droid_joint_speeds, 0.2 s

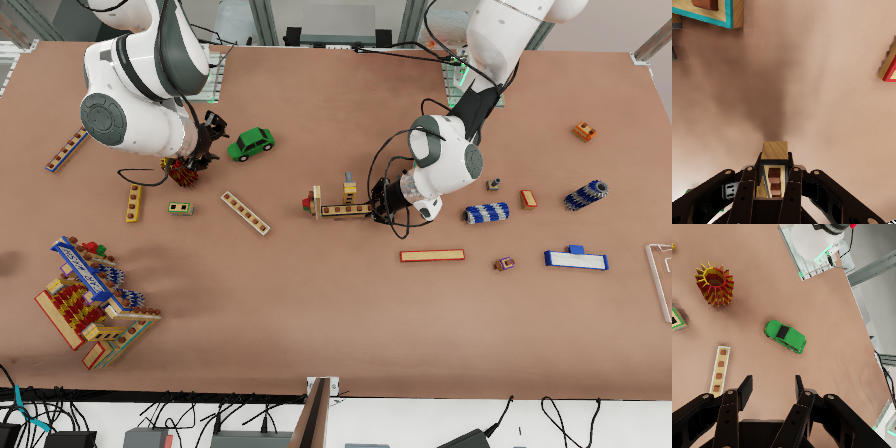R joints 82 15 -62 -115 27 97 128, 402 -272 247, -45 10 -89, -76 47 44, 57. L joints -31 30 -3 -117 -62 150 -75, 499 119 69, -2 -52 -86, 100 6 -6, 32. Camera 839 24 935, -32 0 -95, -1 100 0

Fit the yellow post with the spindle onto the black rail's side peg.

[0.01, -0.01, -0.01, -0.01, 0.00, 0.01, 0.00, 0.35, -0.04, 0.11, 0.04, 0.07, 0.12, 0.03, 0.03, 1.00]
